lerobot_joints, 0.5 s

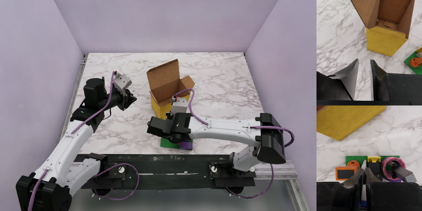R joints 74 94 73 -61 45 78, 180 -33 142, 70 -12 -71, -14 -99 2, 6. L joints -13 56 42 -11 33 15, 285 156 218, 62 -69 -36, -74 -67 1, 20. Camera -107 49 848, 48 -1 -88, -1 -100 0
{"right_j1.pos": 73.6, "right_j2.pos": 93.9, "right_j3.pos": 72.5, "right_j4.pos": -60.8, "right_j5.pos": 45.2, "right_j6.pos": 78.3, "right_grip.pos": 7, "left_j1.pos": -12.8, "left_j2.pos": 55.7, "left_j3.pos": 41.5, "left_j4.pos": -11.2, "left_j5.pos": 32.9, "left_j6.pos": 14.5, "left_grip.pos": 23}

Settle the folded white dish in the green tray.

{"right_j1.pos": 66.7, "right_j2.pos": 86.1, "right_j3.pos": 89.3, "right_j4.pos": -76.5, "right_j5.pos": 42.4, "right_j6.pos": 61.6, "right_grip.pos": 0, "left_j1.pos": -12.8, "left_j2.pos": 55.7, "left_j3.pos": 41.5, "left_j4.pos": -11.2, "left_j5.pos": 32.9, "left_j6.pos": 14.5, "left_grip.pos": 23}
